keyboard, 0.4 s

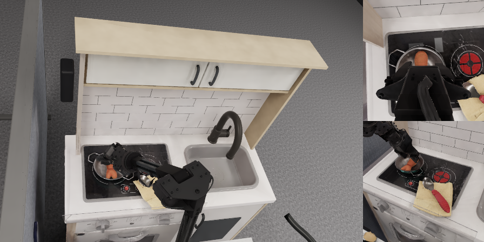R 20 830 550, -5 88 48, 99 -2 14, 44. Camera 885, 20 73 66, 97 -26 0

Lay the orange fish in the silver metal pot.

> d6 r50 s15 z12
